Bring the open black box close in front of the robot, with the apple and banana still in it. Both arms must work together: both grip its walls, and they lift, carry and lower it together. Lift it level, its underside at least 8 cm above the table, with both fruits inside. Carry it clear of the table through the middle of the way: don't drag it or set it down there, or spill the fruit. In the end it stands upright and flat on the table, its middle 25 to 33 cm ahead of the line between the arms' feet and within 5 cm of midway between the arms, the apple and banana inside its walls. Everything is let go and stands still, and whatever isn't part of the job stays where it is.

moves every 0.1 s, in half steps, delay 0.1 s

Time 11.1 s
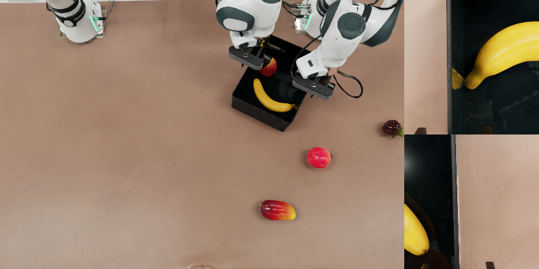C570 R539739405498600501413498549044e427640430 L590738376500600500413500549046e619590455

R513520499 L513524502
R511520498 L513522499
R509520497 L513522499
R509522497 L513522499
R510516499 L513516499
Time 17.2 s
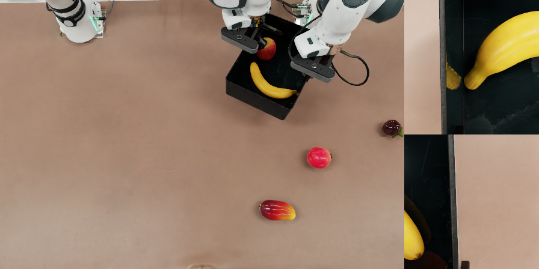C570 R531716406500600502413499550007e417623432 L582714377501600497413502550006e623590474

R388506501 L390518502506498503495
R381508502 L382520503507498502495
R397506501 L398522503507498502495
R394506501 L394520504506498503495
R390506502 L391520504506498503495
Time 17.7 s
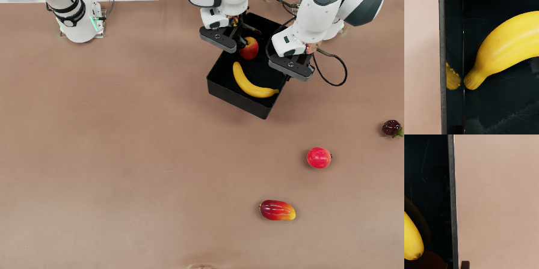C570 R516716406500600502414499550007e405611435 L566714377501600497414502550005e619589469

R383506501 L384520505507496502495
R398506500 L399520504507496502495
R394506501494498500492 L395520502506498500496
R391506501494498500492 L391520501
R384508499493498498492 L385520501
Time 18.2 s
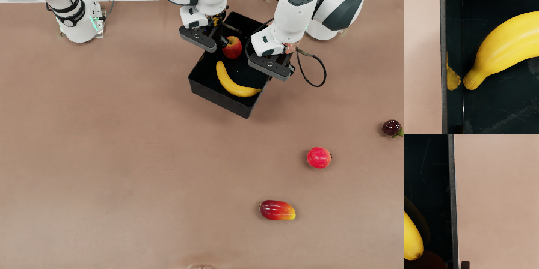C570 R500716407499600503414498550007e395602440 L551714378500600498413501550005e616590462

R401506500493498498492 L401518500
R397508501493498498492 L397520501
R394508501493498498492 L395522502506498497496
R385512501493496498492 L388524504506496497496
R402510498493496498492 L404524503506496497496
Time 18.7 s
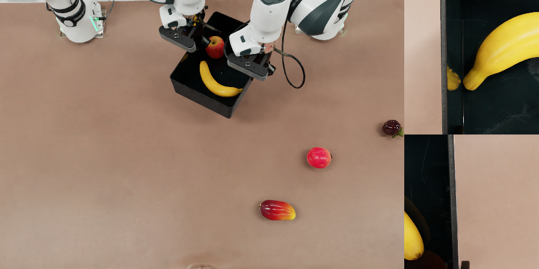C570 R485716408500600503414498550007e386596447 L536714379499600498413501550005e611591454

R408532499493498498492 L411546501506498497496
R417554499493498498492 L418568500506498497496
R419574499493496498492 L421588500506498497496
R432564498493496501492 L435580501506496500496
R446572496493496501492 L450592500506496500496
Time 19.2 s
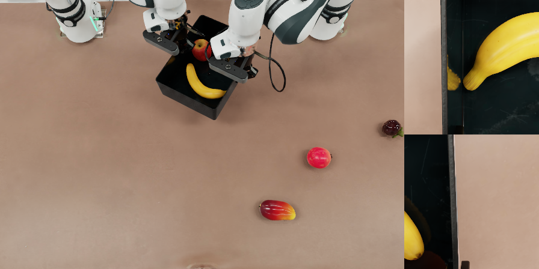C570 R473722409501600503414499551007e381594452 L523720379500600498414501550005e606594444

R462576495493496501492 L466594499506496500496
R475582494493496501492 L479596498
R479584492494494503493 L484594498
R485570492494496503494 L489580497503496497496
R486564494494496503494 L490572498503496497496
